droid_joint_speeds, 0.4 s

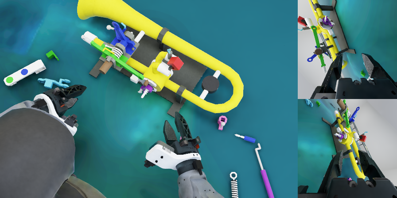R joints -34 -80 75 -17 5 -17 -37, 272 -118 114, 78 61 -15, 45 -39 80, 36. L joints -4 69 -38 -44 50 29 -25, 254 119 73, 74 -34 -57, -45 37 -81, 47. Camera 6 -175 949, 33 14 -93, 40 -92 0

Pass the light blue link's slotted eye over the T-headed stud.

[0.00, 0.00, 0.00, 0.00, 0.00, 0.00, 0.00, 0.55, -0.09, 0.39, -0.08, -0.11, 0.36, -0.10, -0.42, 0.41]
